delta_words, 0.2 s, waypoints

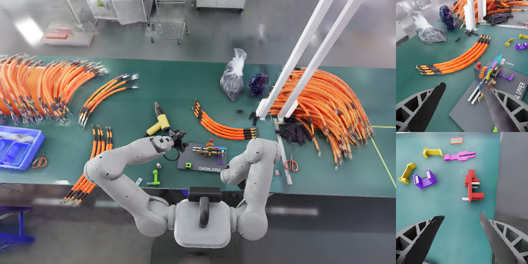R 315 1301 387, 47 86 21, 13 17 -98, 59. L -48 1105 575, 57 62 53, 54 20 -81, 59. Camera 1395, 1 88 48, 100 -1 0

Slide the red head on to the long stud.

R right 52 down 30 near 7 tipnear 1 cw 1 tipright 1 open 1 L right 0 open 1
